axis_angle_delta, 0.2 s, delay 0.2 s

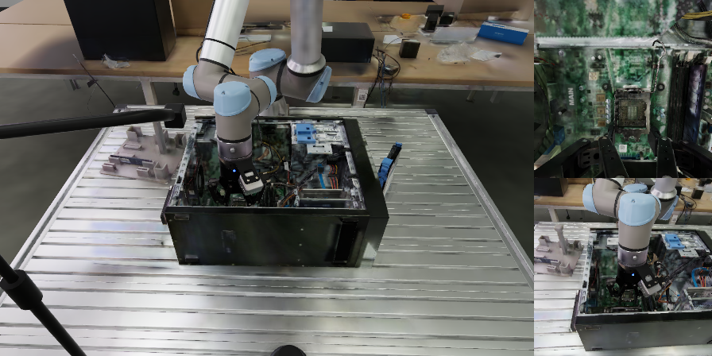R 495 -56 37, 14 0 -99, -2 100 0, 48. Camera 1095 35 688, -75 -2 -67, -3 100 0

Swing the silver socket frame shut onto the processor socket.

position: -0.1 0.0 -0.4; rotation: 0.12 0.99 0.02 0.5; gripper: 6.3
